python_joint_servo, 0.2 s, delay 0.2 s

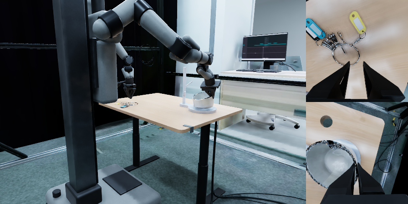R joints -32 38 -29 -83 48 60 4, 554 -272 91, 42 4 -91, 26 -96 8, 7. L joints -77 43 -112 -85 -73 -34 -12, 326 242 46, 1 -1 -100, 32 95 -1, 34. Camera -503 -929 316, 65 73 -21, 75 -67 0
right.servo_j([-0.559, 0.663, -0.502, -1.455, 0.834, 1.052, 0.064])
right.gripper.move(0.007)
left.servo_j([-1.336, 0.750, -1.956, -1.476, -1.269, -0.594, -0.205])
left.gripper.move(0.034)

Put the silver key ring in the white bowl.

right.servo_j([-0.537, 0.648, -0.466, -1.470, 0.791, 1.073, 0.029])
right.gripper.move(0.000)
left.servo_j([-1.327, 0.749, -1.960, -1.465, -1.295, -0.589, -0.189])
left.gripper.move(0.036)
